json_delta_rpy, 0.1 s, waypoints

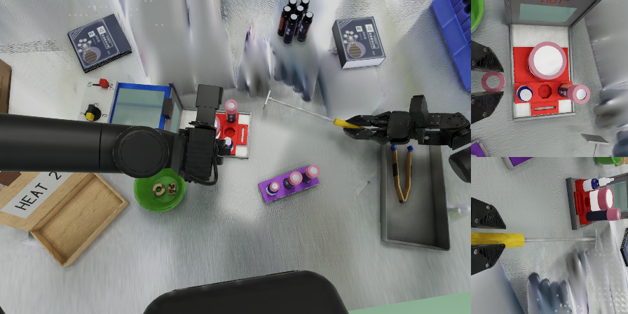R 466 -361 78, 30 75 -59, 93 -37 0, 20. L 388 42 171, 33 -6 -94, -19 -98 0, 27. Camera 176 -2 830, 27 -1 -96, -5 -100 0

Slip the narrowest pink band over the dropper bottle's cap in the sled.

{"right": {"position": {"x": -0.2, "y": 0.4, "z": -0.8}, "rotation": {"roll": 0.1, "pitch": -0.1, "yaw": 0.7}, "grip": 0.01}, "left": {"position": {"x": 8.3, "y": -24.6, "z": -8.1}, "rotation": {"roll": 0.1, "pitch": 0.0, "yaw": 0.2}, "grip": 0.15}}
